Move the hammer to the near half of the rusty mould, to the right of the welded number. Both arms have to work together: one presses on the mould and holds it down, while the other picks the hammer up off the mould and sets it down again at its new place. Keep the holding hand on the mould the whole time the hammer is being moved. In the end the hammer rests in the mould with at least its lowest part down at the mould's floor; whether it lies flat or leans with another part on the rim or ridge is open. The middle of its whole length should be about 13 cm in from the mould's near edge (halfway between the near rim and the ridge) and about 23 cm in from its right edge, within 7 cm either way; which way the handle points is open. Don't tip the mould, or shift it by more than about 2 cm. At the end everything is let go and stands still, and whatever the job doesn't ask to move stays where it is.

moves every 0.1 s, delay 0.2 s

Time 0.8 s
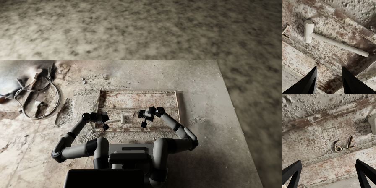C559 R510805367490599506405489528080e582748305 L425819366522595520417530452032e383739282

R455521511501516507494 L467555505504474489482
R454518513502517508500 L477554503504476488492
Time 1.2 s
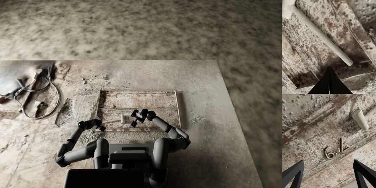C559 R492814370482598509416480550073e573759308 L409840368526590535446544429000e386751277

R454524509500517508494e463527503 L495537503503484491500
R453522509500517509500e461524502 L496532502503486493500
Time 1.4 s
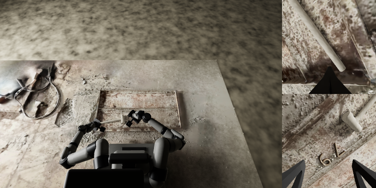C559 R484820372479597511424476560069e566766308 L405849369527587542460550423000e389759276

R455524510500517508500 L499523503503490495500
R454525509500517508500 L500519502502492496500
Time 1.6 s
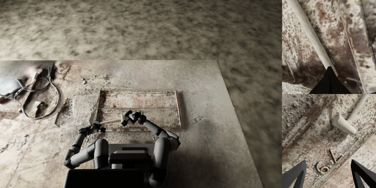C559 R477824373476596513430474567067e561770308 L404855369527585545469552420000e392764275

R455526507499516508500 L501513500501496498500
R456526508500516508500 L502510500
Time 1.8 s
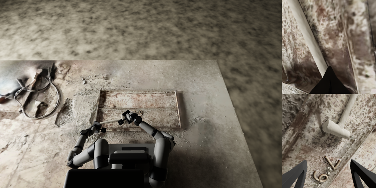C559 R469829376473595517441470575065e553774309 L403860369526583549477555420000e395768275

R462525509500516507500 L502507498
R467524508500515507500 L503506496
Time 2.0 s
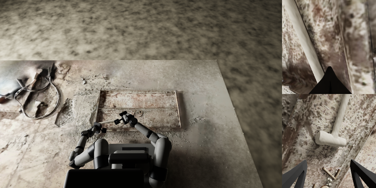C559 R459837378470593520454467582065e541779307 L403864369526582551481556419000e397771276

R476520509500512506500 L505505494
R483517508500510505500 L505507493
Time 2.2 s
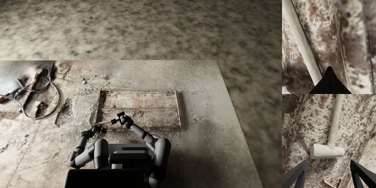C559 R452842379469592524464466587065e533782306 L403865369526582551481556419000e398771276

R490510506500507503500 L504509490
R494505503500504502500 L506507491
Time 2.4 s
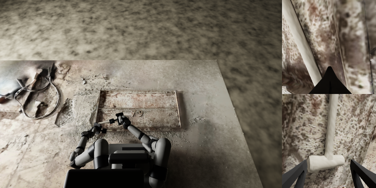C559 R448847380467591526472464589065e527783306 L403866368525582551481556420000e398772275

R498501503 L505505493
R501500503 L505505494
